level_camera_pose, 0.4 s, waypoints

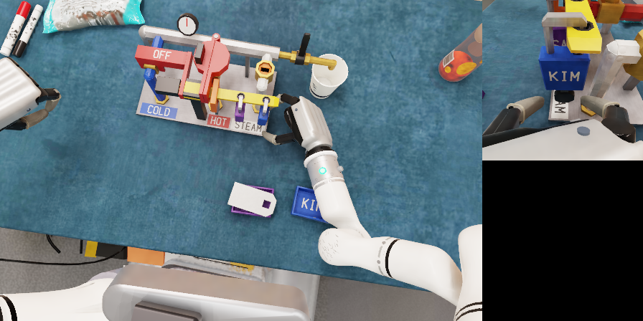R 51 694 246, -87 47 15, 15 -4 99, 44, tips -4 65 127, -3 130 133, -9 86 77, -27 85 72, -46 91 69. L -338 565 217, 15 98 14, 70 -20 68, 0, tips -2 84 129, 0 110 136, 10 86 85, 28 87 81, 46 93 78. Camera 755, -1 97 22, 100 1 0
R513674311413547515515496599044t500500500i500500500m500500500r500500500l500500500 L415641304515598514570480568000t500500500i500500500m500500500r500500500l500500500

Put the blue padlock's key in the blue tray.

R510675312413547515515495599041
